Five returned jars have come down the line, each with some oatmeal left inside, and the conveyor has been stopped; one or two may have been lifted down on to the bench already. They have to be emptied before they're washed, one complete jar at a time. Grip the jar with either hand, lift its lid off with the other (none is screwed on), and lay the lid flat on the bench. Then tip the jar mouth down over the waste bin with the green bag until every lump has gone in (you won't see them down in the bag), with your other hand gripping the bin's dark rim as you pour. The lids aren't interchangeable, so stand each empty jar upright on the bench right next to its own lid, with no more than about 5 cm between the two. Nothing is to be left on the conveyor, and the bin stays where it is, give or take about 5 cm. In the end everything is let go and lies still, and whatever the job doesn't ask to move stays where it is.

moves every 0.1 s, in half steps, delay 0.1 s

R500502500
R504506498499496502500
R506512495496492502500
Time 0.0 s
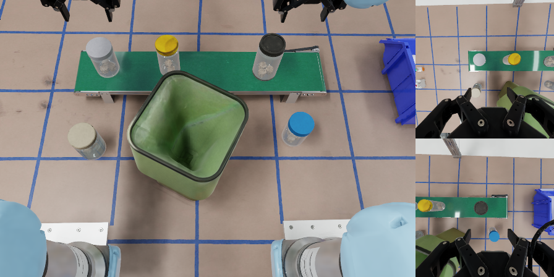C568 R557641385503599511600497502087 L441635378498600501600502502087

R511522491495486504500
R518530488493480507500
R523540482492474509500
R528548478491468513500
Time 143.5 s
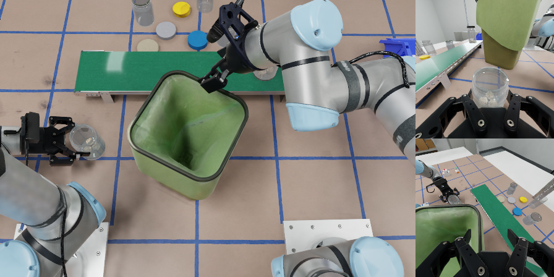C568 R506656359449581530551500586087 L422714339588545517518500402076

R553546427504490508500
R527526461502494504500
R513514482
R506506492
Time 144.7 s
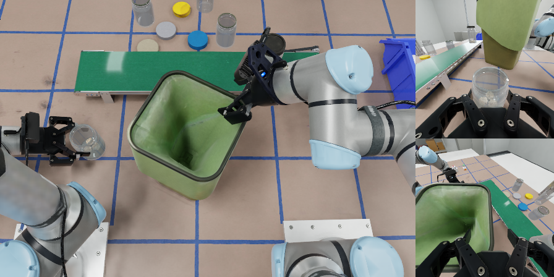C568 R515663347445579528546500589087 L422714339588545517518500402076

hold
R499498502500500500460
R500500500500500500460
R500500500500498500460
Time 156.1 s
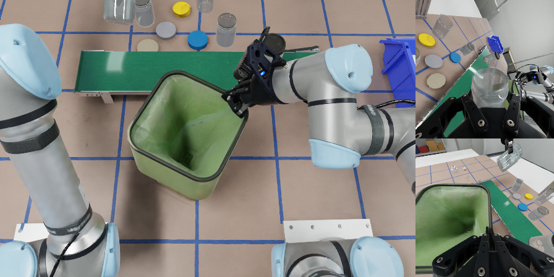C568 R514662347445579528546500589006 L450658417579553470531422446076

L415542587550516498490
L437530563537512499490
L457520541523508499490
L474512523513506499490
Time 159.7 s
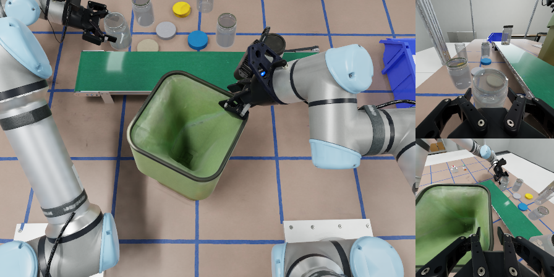C568 R515662347445579528546500589045 L434713440589545501501499400087

R507462497502500501540 L473462501
R507458497502500501537 L470460501
R507458497502500501524 L470458501
R508456498500500500509 L468458500
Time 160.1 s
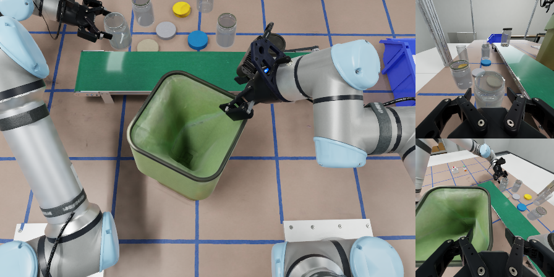C568 R516658347445579528546500589082 L431709440589545501501499400087

R506466499 L476466500
R507466497 L476466500
R507464497 L476466500
R507462497 L473464501
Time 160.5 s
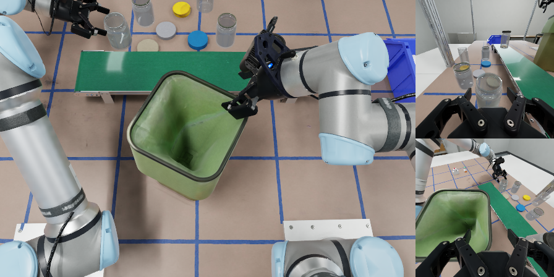C568 R516654346445579528546500589087 L428704440589545501501499400087

R507460497 L470460501
R508458498 L470458501
R509458497 L468458500
R509456497 L468458500
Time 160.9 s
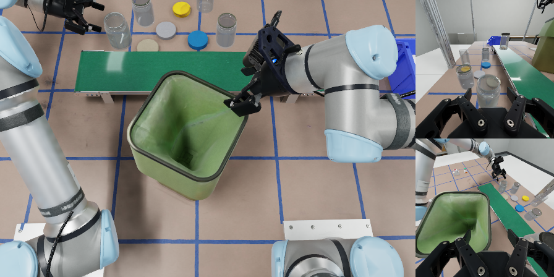C568 R517650346445579528546500589087 L425700440589545501501499400087

R507466497 L476466500
R504474498 L483476500
R503484499 L490486500
R500490500 L494492501
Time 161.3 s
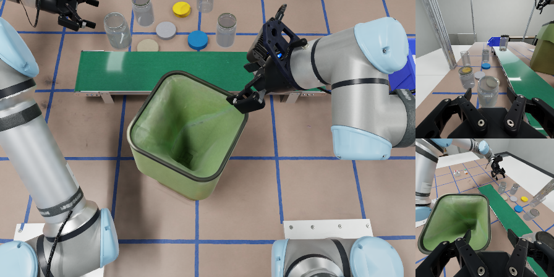C568 R518646345445579528546500589087 L422696440589545501501499400087

R499494502 L497494501
R499496502 L497496501
R499496502
hold
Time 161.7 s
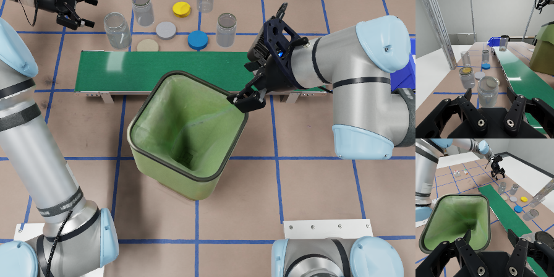C568 R518645345445579528546500589087 L421695440589545501501500400087

hold
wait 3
L529500501500504500500
L604494501500514500500
L714484493500526500500
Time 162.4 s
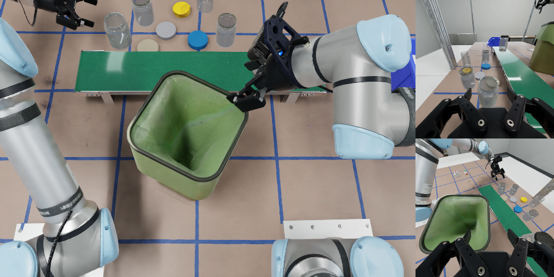C568 R518645345445579528546500589087 L422695440589545501501500400087

L702484494500524500500
L798476473500536500500
L737482474500528500500
L826472441500540500500
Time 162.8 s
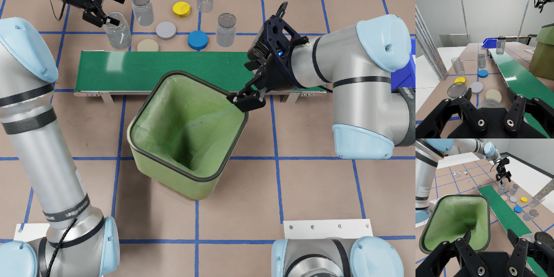C568 R518645345445579528546500589087 L447693439589546491490500400087

L756478446499530502500
L836470405497542501500
L761476418498532499500
L695482436498524499500
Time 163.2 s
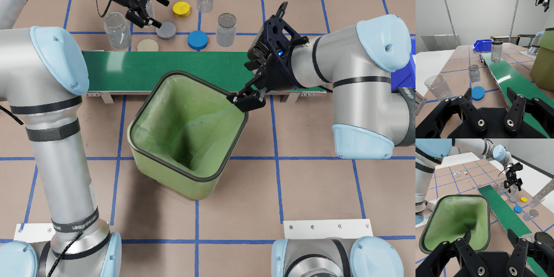C568 R518645345445579528546500589087 L481689432586546478476500403087

L747476396498530499500
L689484417498524499500
L751474373498532499500
L696480397500526500500
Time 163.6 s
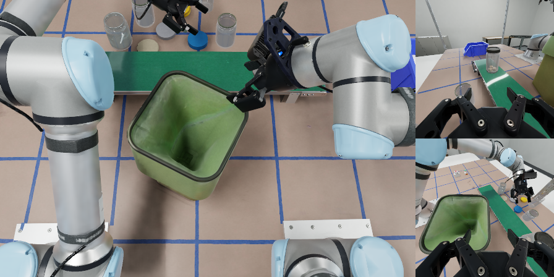C568 R518645345445579528546500589087 L508686422583546468464500407087

L712478377500528500500
L680482388500524500500
L633488414498518499500
L586492443498512499500
